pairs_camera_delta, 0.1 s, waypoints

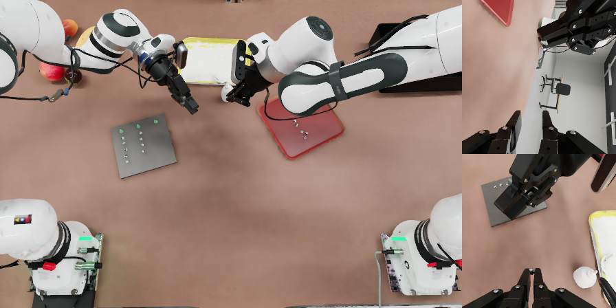R 1 -171 974, -55 28 78, 5 -93 37, 8. L -113 -138 965, 63 77 -6, 20 -24 -95, 29. Camera 1045, -1 -35 -94

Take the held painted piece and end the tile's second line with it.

R: position x=-26 y=+5 z=-13 rotation rx=+0.4 ry=-9.2 rz=+0.1 grip=-8 | L: position x=+30 y=-25 z=-3 rotation rx=-5.1 ry=+8.9 rz=-8.1 grip=+1
